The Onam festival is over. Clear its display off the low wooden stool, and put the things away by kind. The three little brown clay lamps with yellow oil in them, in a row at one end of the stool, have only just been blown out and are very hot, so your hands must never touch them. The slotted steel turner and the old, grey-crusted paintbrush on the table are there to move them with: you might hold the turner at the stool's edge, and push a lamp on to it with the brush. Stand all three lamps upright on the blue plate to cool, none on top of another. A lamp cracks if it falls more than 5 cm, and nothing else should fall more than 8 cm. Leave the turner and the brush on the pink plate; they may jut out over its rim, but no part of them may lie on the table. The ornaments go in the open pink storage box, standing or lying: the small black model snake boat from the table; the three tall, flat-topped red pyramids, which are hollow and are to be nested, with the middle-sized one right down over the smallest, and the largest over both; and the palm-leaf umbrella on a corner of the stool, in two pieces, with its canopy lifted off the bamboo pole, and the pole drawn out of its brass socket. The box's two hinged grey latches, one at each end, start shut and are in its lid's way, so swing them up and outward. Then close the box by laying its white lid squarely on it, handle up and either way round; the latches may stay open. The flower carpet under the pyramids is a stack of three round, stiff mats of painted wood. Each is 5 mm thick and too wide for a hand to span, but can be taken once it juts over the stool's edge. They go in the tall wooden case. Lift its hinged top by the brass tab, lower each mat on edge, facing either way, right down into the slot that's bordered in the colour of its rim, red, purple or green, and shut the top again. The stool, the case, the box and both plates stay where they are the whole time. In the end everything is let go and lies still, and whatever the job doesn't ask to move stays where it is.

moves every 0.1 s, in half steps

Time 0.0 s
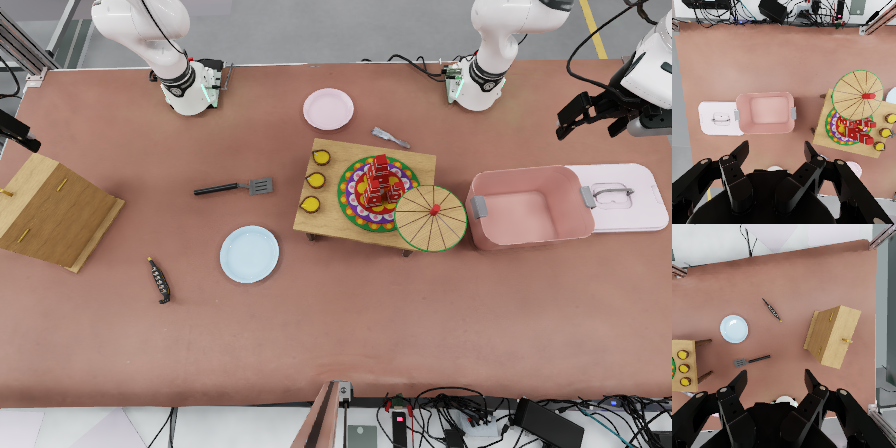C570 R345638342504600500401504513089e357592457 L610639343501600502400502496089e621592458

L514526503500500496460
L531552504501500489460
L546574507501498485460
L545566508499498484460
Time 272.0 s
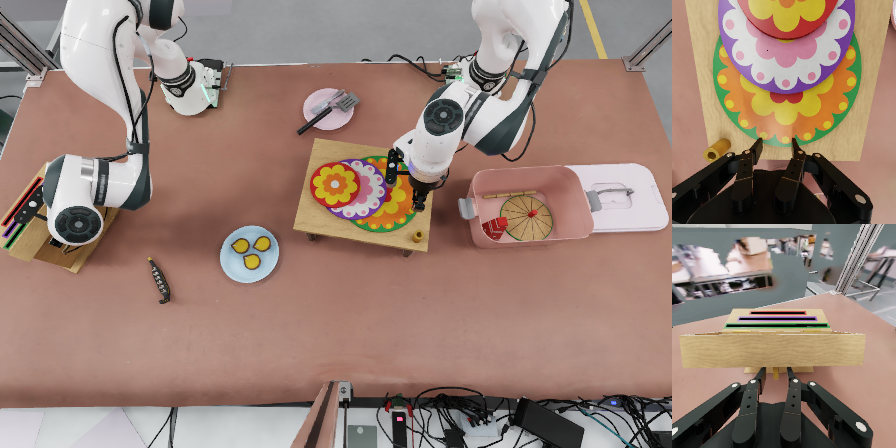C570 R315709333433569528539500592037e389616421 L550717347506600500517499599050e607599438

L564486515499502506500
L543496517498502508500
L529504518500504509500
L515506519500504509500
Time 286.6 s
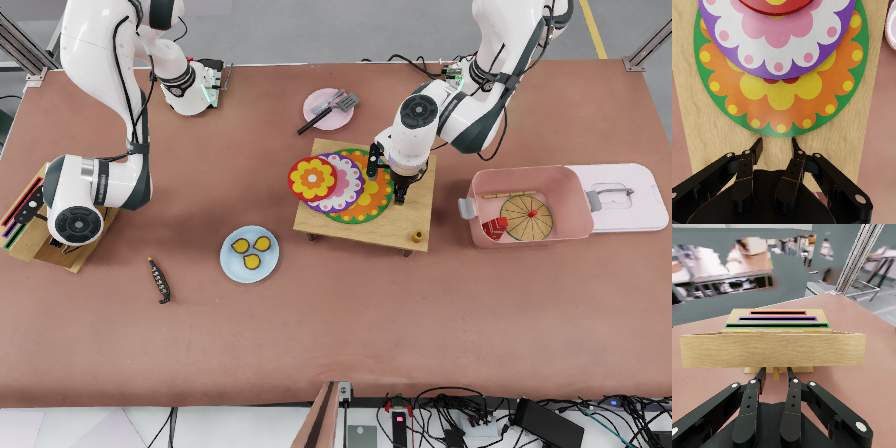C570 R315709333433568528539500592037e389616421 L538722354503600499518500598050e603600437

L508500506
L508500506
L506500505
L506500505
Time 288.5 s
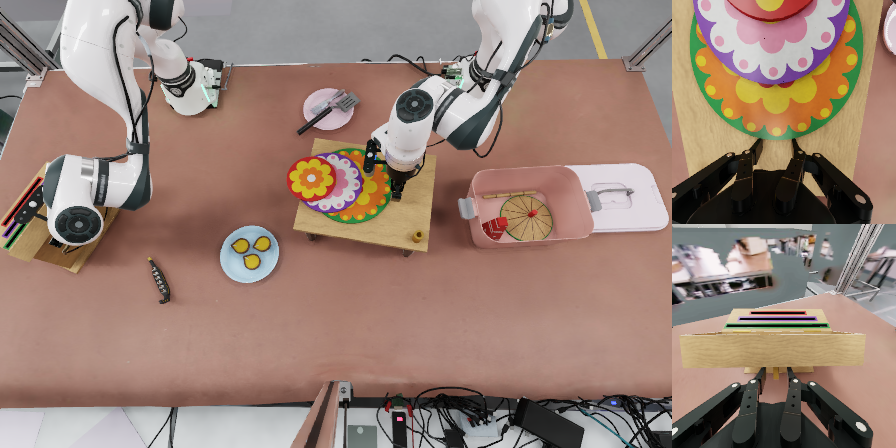C570 R315709333433568528539500592037e389616421 L535722357503600499517501598050e603600438

L434510503
L428514503
L427516500
L428512496e465526467
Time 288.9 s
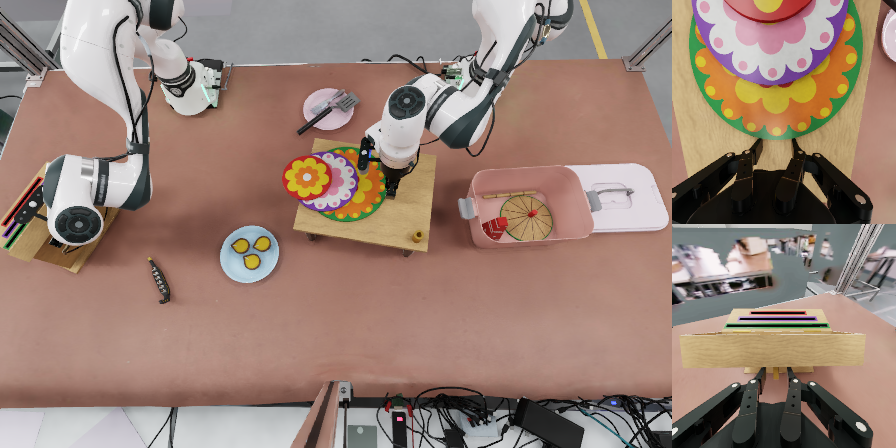C570 R315709333433568528539500592037e389616421 L532722358503600498517501598050e602600438

L423514498
L434516494
L445518493
L449520491e471526468
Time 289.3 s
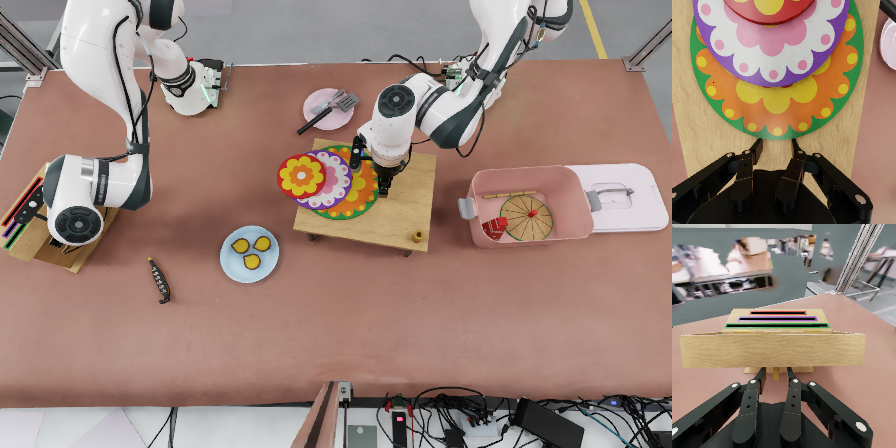C570 R315709333433568528539500592037e389616421 L528722359503600498518501598050e601601437

L444518493
L441522493
L445526493
L452526494
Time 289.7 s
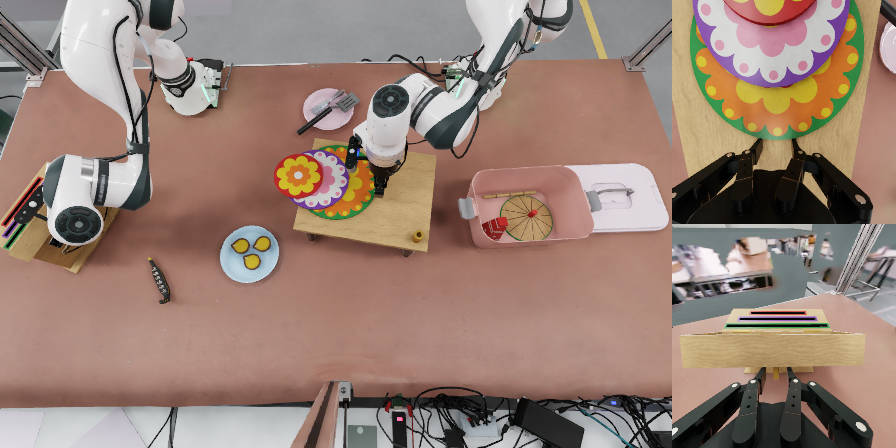C570 R315709333433568528539500592037e389616421 L525722359504600498518501598050e600602436

L454520493e472524471
L454520493
L459520493
L500500500500500500500
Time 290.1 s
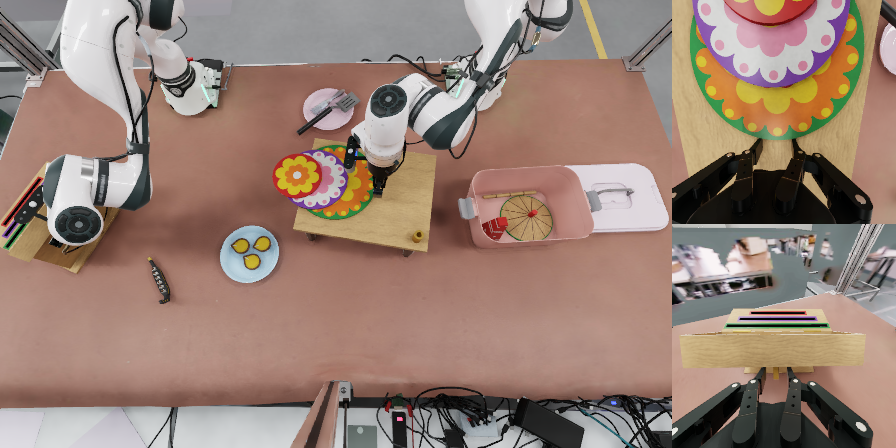C570 R315709333433568528539500592037e389616421 L524722360504600498518501598050e599602436

hold
hold
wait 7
L496500500
L496500500
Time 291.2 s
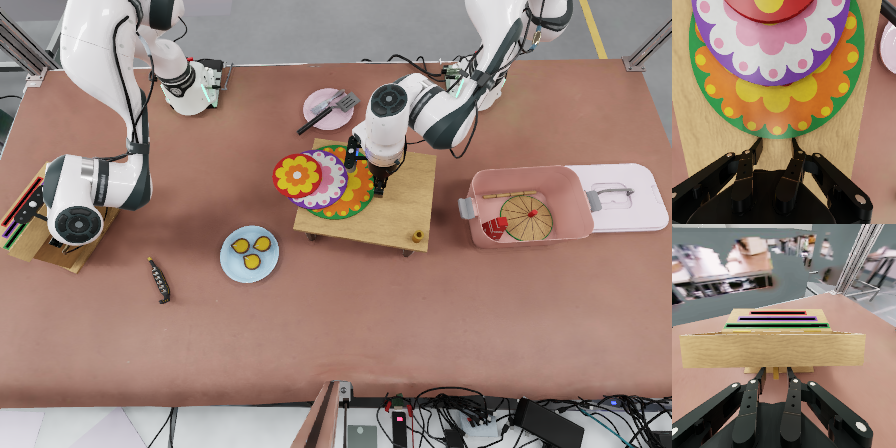C570 R315709333433568528539500592037e389616421 L525722360504600498518501598050e600602436

L505456498
L516410494501500503500
L535370488504500511500
L547342485505502518500
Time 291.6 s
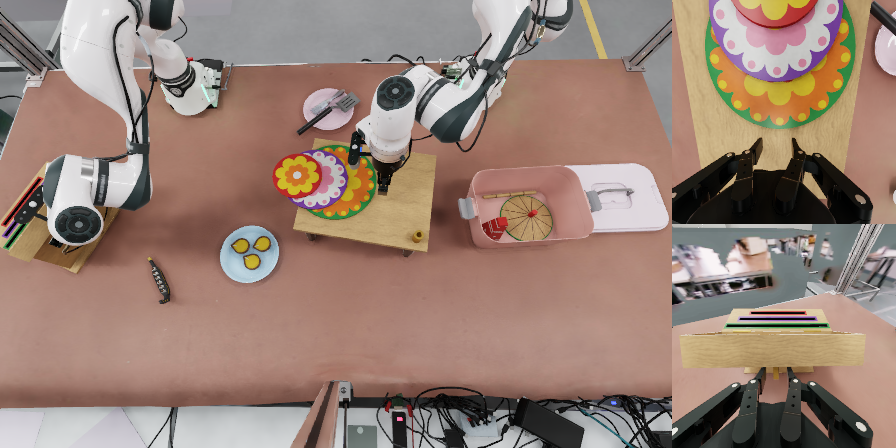C570 R315709333433568528539500592037e389616421 L528714358503600498517501599050e602599440

L562334479506502525500
L570340479507502528500
L571350481508504529500
L568360484510504529500
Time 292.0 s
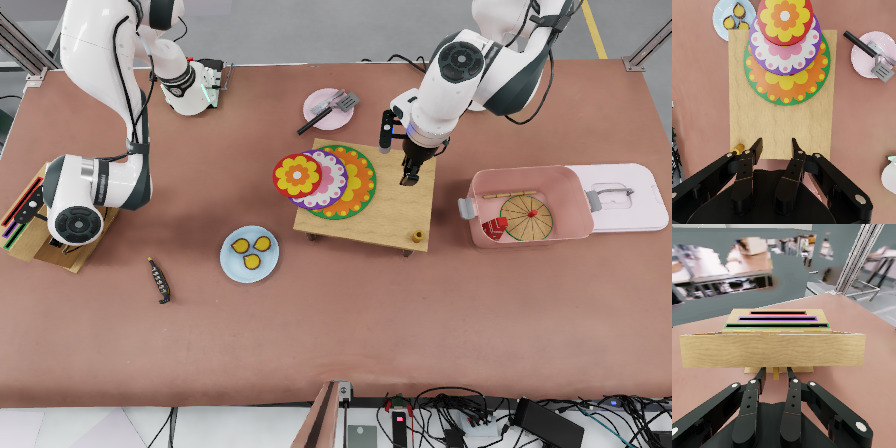C570 R315709333433568528539500592037e389616421 L539691354490600500517501599050e611594451

L563362484510504529500
L559360480510504529500
L532396484506504523500
L510434489504506515500
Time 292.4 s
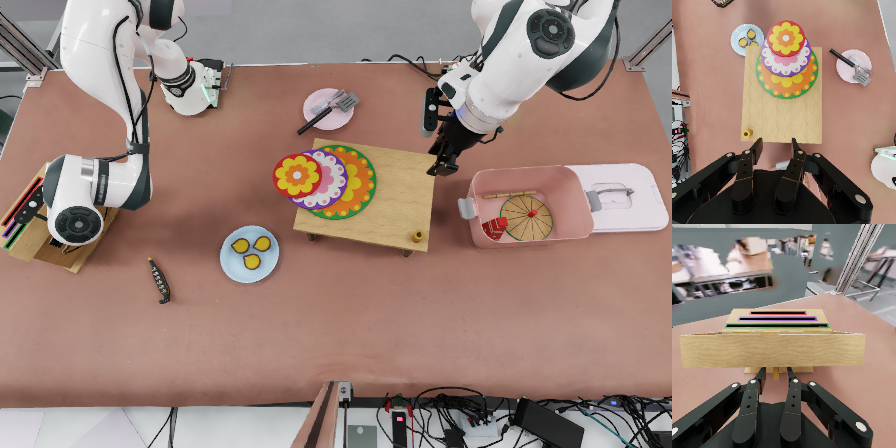C570 R315709333433568528539500592037e389616421 L550673351479598503516501599050e616592457

L487468498503506508500
L477486502504506506500
L477490502504504506500
L478490500504504506500
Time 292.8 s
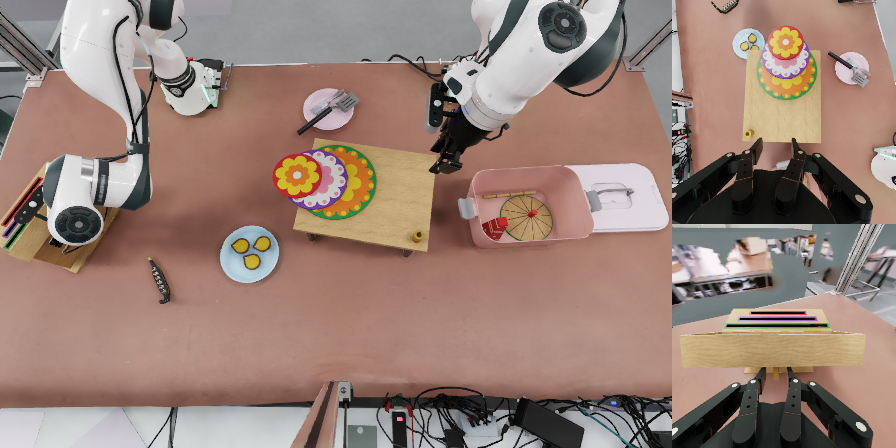C570 R315709333433568528539500592037e389616421 L550672351477597503517501599050e616592458

L483490498505504504500
L489492495
L495496491
L498500490
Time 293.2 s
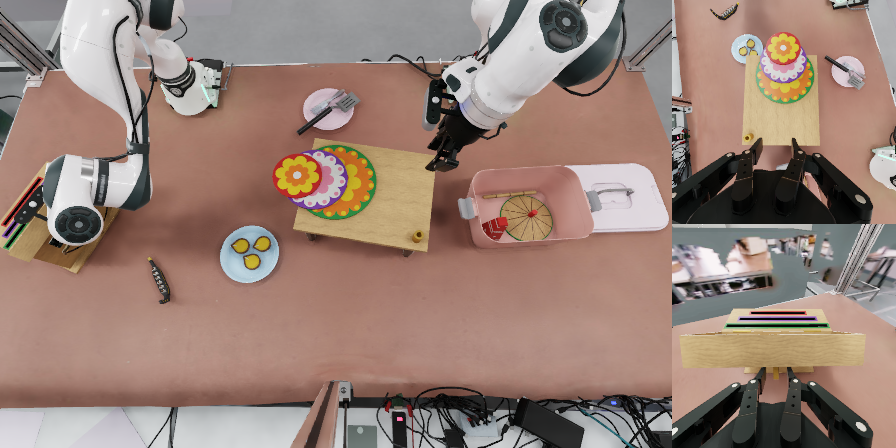C570 R315709333433568528539500592037e389616421 L548670352476597505519500598050e616592457

L499502493
L499502497
hold
hold
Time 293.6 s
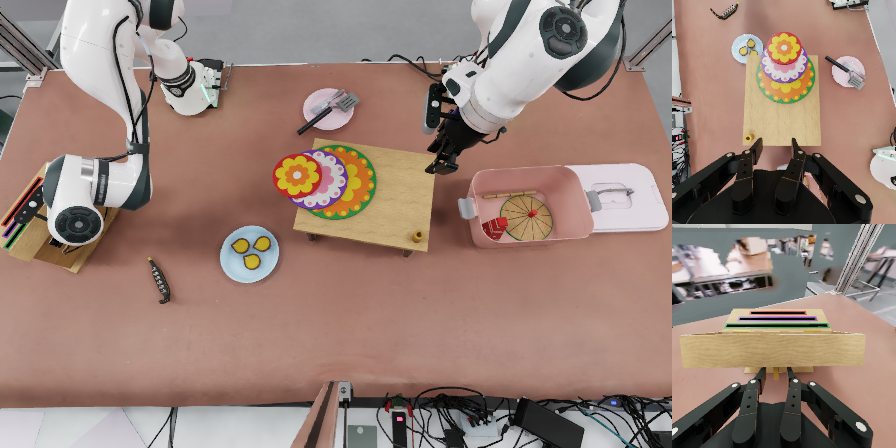C570 R315709333433568528539500592037e389616421 L548671351476597505519499598050e616593456

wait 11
R533470487
R564442473
R565404476
R553378482501498498500
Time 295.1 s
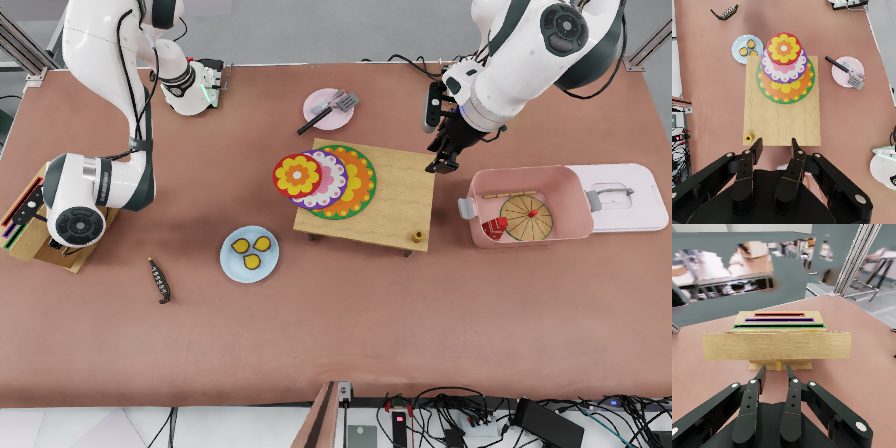C570 R321702329432568528538501592037e390615422 L548670351476597505519499598050e616593456

R543394499502494487500 L502504501
R535416515502490477500 L502504501
R544450533504484464500 L502504501
R555476542505482453500
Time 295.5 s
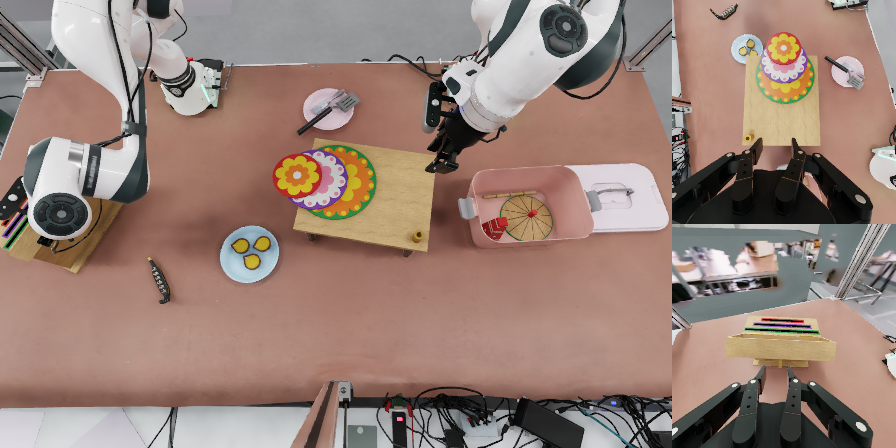C570 R326690327435572525533497594037e388612426 L548670351476597505519499598050e616593456

R569498551504478446500
R577514557504476442500
R585524559502474441500
R589528555500472440500
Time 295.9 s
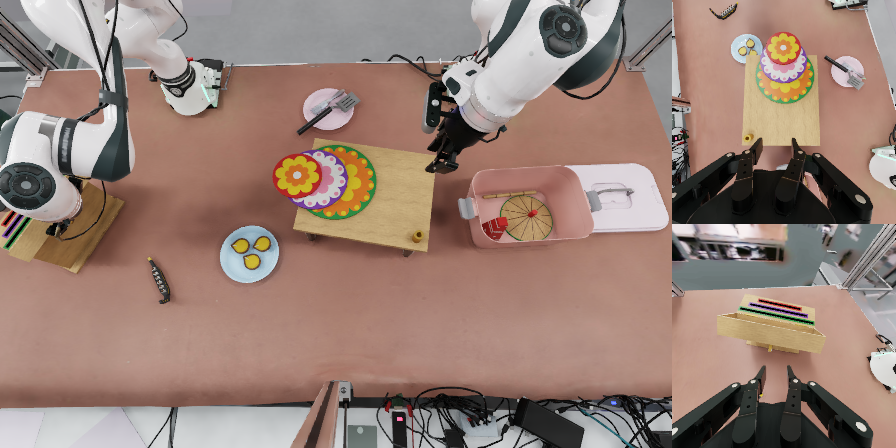C570 R334690332451584522521487597037e380604433 L548671351476597506519499598050e616593456

R591530551498470439500
R591528551498468441500
R592526549495468442500
R594524550493468441500
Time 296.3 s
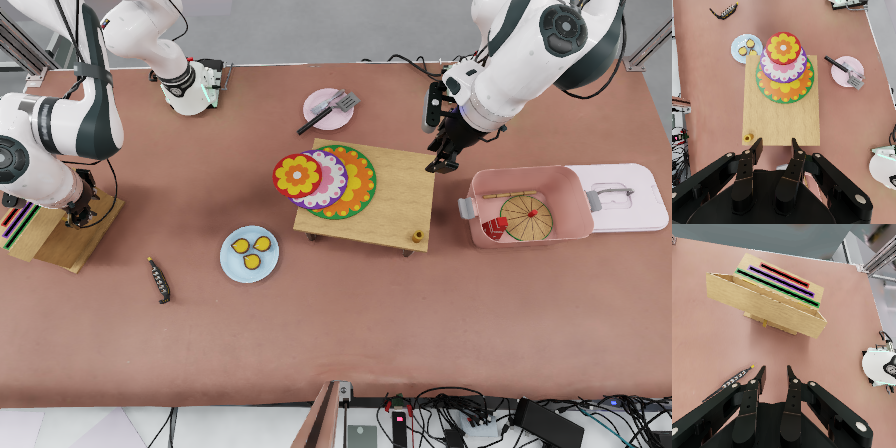C570 R344694337470594517504483599037e371598441 L548671351476597506519499598050e616593456

R595522551490468442500
R595520551490468442500
R597518552488468443500
R600516551488466443500
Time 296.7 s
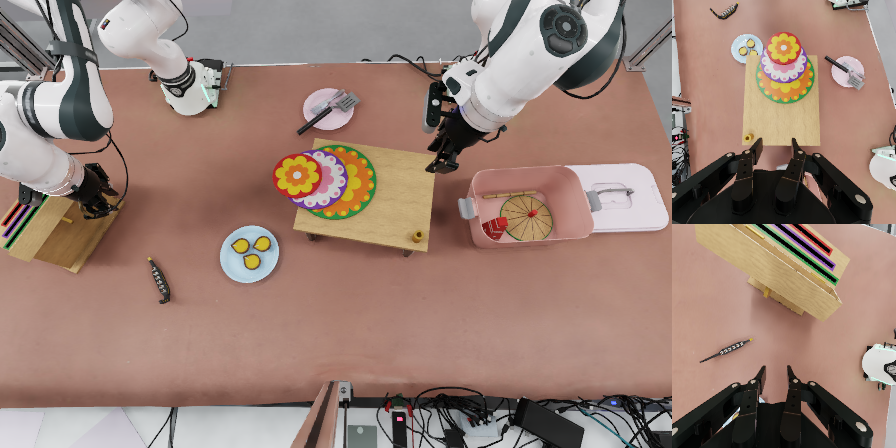C570 R353697341491599512486487598037e362595448 L548671351476597505519499598050e616593456

R579508543488476456500
R576506541488478461500
R573504538487478463500
R574504536487478463500
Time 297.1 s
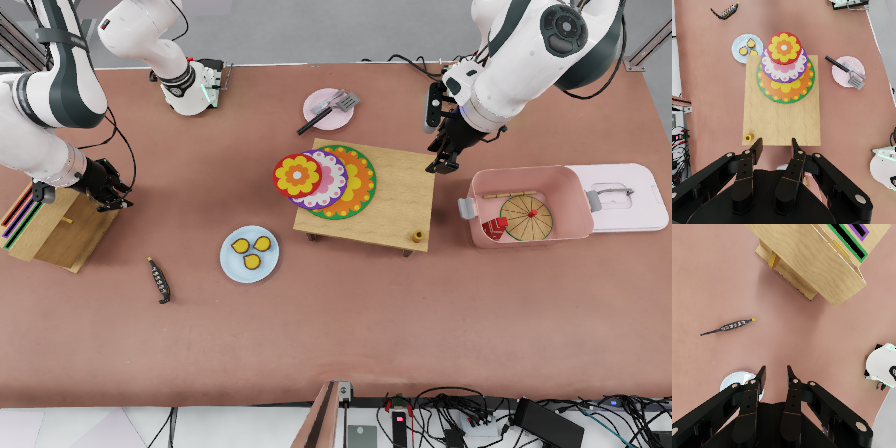C570 R360699344506600508474494596037e354593453 L548671351476597505518499598050e616593456

R562502532490484471500
R557500530491486473500
R553498528490488475500
R550498525489488477500
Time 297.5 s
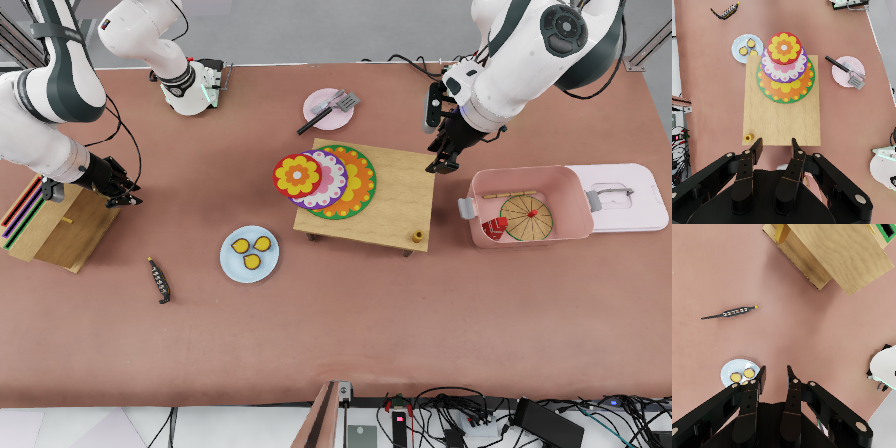C570 R365700346514599505468499595037e351593456 L548671351476597505518499598050e616593456

R548498525489488477500e453500537
R549496526492488476500e455500538
R548494525491488478500
R544494524490490480500
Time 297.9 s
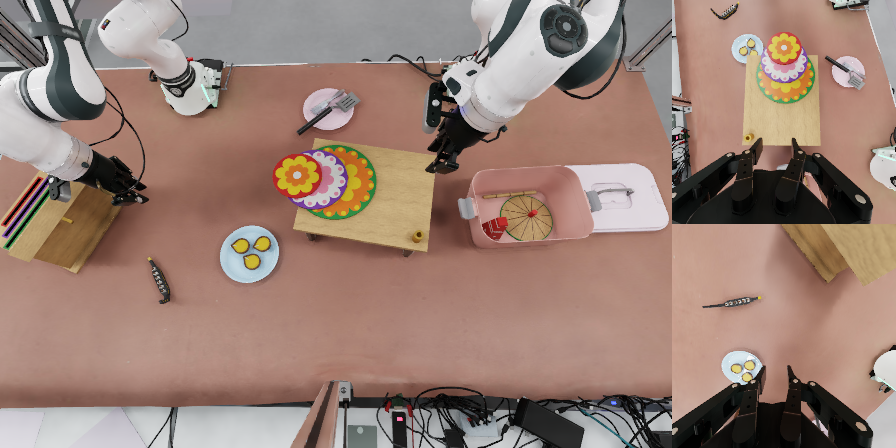C570 R368701348520598504464503593037e349593457 L548671351476597505518499598050e616593456

R537492520491492482500
R534490521494494486500
R531488519495496487500
R527488518495496488500
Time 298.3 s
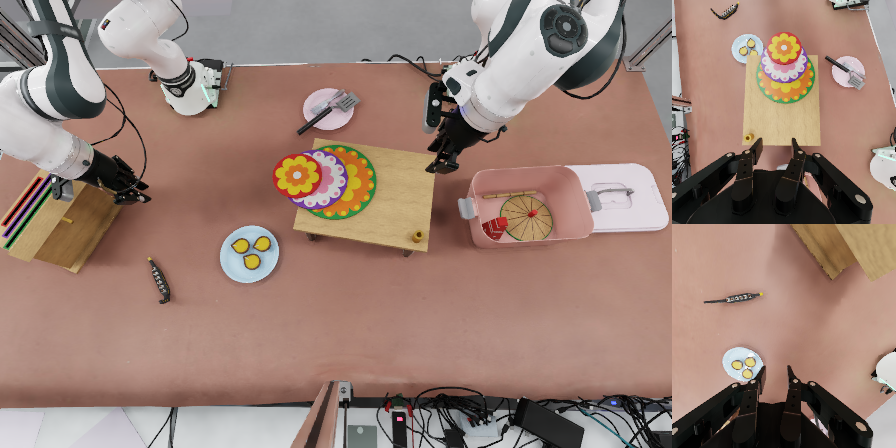C570 R369702348523597503463506593037e347593458 L548671351476597505518499598050e616593456

R527488518495496488500
R525488517495498488500
R524488514495498491500
R519486511495498491500
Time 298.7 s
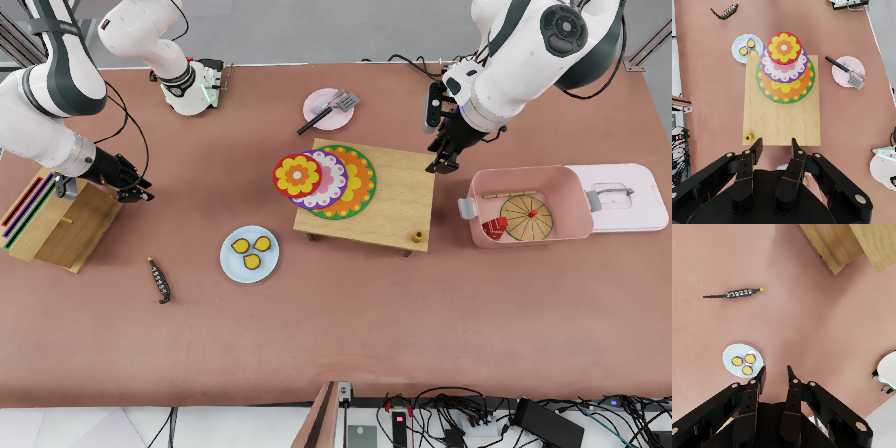C570 R371702350526597502462508592037e345593460 L548671351476597505518499598050e616593456

R513486506496500494500
R504490502
R496496498
R493502496
